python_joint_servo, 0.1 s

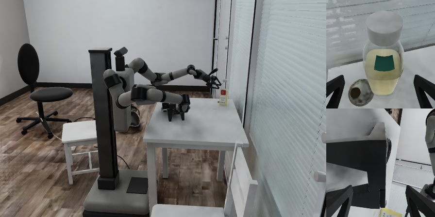R joints 60 146 79 -103 -15 -64 19, 404 -33 102, -24 88 -42, -12 40 91, 69. L joints -32 39 1 -91 36 48 -19, 710 336 146, 85 -22 -47, -25 -97 -1, 90. Torso joints 461. Base. Camera 490 -1826 740, -9 93 -34, 100 10 0
right.servo_j([1.040, 2.540, 1.377, -1.800, -0.268, -1.118, 0.330])
right.gripper.move(0.069)
left.servo_j([-0.552, 0.678, 0.015, -1.583, 0.629, 0.833, -0.329])
left.gripper.move(0.090)
torso.move(0.461)
base.move(0.000, 0.000, 0.000)

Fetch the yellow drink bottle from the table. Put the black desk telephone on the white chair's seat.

right.servo_j([1.040, 2.585, 1.387, -1.823, -0.251, -1.070, 0.330])
right.gripper.move(0.070)
left.servo_j([-0.636, 0.590, -0.040, -1.404, 0.540, 0.760, -0.369])
left.gripper.move(0.089)
torso.move(0.452)
